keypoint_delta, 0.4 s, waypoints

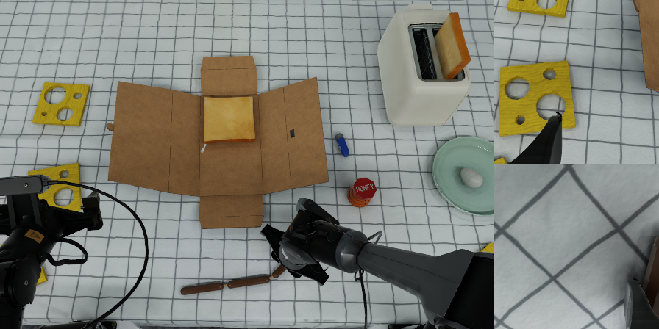R 82 844 154, -3 100 1, 75 2 -66, 16. L -306 664 222, -6 70 71, 100 -1 8, 100. Camera 857, 0 92 39, 100 0 0

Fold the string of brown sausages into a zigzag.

R469499513502501481510499518 L500500500500499500500499501
